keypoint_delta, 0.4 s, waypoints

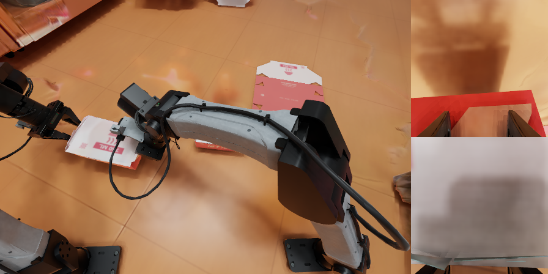R -164 478 229, -43 90 8, 20 1 98, 43. L -376 449 268, 48 88 -1, 18 -8 98, 44. Camera 545, 1 87 50, 100 -1 0

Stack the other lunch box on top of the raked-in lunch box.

R564432519493497497491495507 L567452513507497498505495490
